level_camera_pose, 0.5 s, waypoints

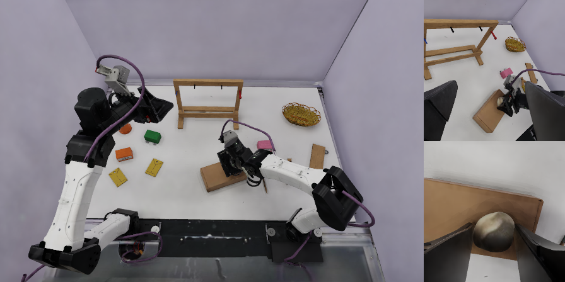R 85 894 395, -27 82 50, 88 1 47, 49. L -154 559 448, 59 17 79, 75 -48 -46, 91. Camera 974, 1 87 50, 100 -1 0
R521724349473582550588501547049 L462640362559517579575452454091

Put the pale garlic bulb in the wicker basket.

R525718351474582551590500544030 L455658366555534576582460458091
